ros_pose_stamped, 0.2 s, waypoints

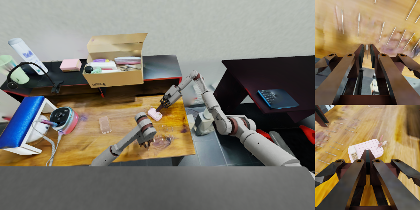R 584 -13 43, -31 63 -71, 90 44 1, 0. L 355 53 21, -1 -1 -100, 36 -93 1, 14. Base. Head 0 55. Camera 114 -3 765, 58 -1 -82, 0 -100 1
right_pose: {position: {x: 0.5841, y: -0.0133, z: 0.0430}, orientation: {x: -0.487, y: -0.786, z: -0.204, w: 0.323}}
right_gripper: {position: 0.0000}
left_pose: {position: {x: 0.3549, y: 0.0533, z: 0.0214}, orientation: {x: 0.983, y: 0.185, z: -0.005, w: 0.006}}
left_gripper: {position: 0.0145}
base: {forward: 0.0000, left: 0.0000, turn_left: 0.000}
head: {pan: 0.000, tilt: 0.958}

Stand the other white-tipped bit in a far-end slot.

right_pose: {position: {x: 0.5821, y: -0.0137, z: 0.0403}, orientation: {x: -0.486, y: -0.788, z: -0.201, w: 0.321}}
left_pose: {position: {x: 0.3556, y: 0.0531, z: 0.0184}, orientation: {x: 0.983, y: 0.184, z: -0.004, w: 0.006}}
left_gripper: {position: 0.0163}
base: {forward: -0.0002, left: 0.0001, turn_left: 0.000}
head: {pan: 0.000, tilt: 0.956}
